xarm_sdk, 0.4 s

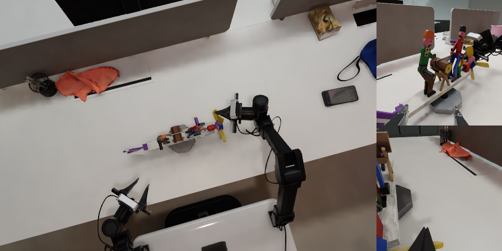R 498 -164 102, 33 93 -18, 94 -33 1, 0. L 285 204 209, 69 -72 -3, -72 -69 1, 43. Camera 277 27 1353, 16 -4 -99, -26 -97 0
right.set_servo_cartesian([497.8, -163.9, 101.5, 178.4, -79.7, 72.2])
right.set_gripper_position(0)
left.set_servo_cartesian([285.5, 204.1, 208.6, 168.9, -88.3, -34.9])
left.set_gripper_position(415)

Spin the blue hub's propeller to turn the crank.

right.set_servo_cartesian([497.4, -173.0, 106.0, 181.0, -79.6, 69.4])
right.set_gripper_position(5)
left.set_servo_cartesian([285.2, 204.0, 208.4, 170.0, -88.1, -36.0])
left.set_gripper_position(426)
